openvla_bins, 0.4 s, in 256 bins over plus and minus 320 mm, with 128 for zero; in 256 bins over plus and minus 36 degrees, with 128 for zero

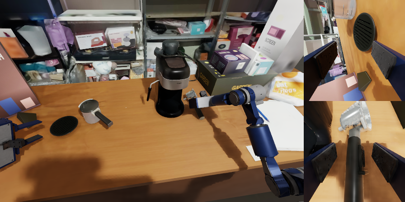R 238 12 772, -12 7 99, 98 -11 13, 59. L -459 115 577, 30 -20 93, -16 95 26, 58. Base. Head -2 42. Camera 557, 0 -75 -66

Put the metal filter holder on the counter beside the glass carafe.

127 128 131 128 129 129 176 128 128 128 128 128 128 172 128 128 128 128 128
